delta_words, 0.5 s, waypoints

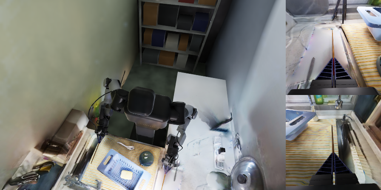R -393 1309 474, -19 53 -83, -97 0 22, 6. L 185 1338 230, -32 50 -80, -93 -1 37, 6. Camera 1373, 0 79 61, 100 0 0

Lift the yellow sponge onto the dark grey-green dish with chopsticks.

R left 7 up 114 near 75 tipaway 26 cw 6 tipright 15 close 6 L left 37 up 146 near 57 tipaway 27 cw 3 tipleft 8 close 6
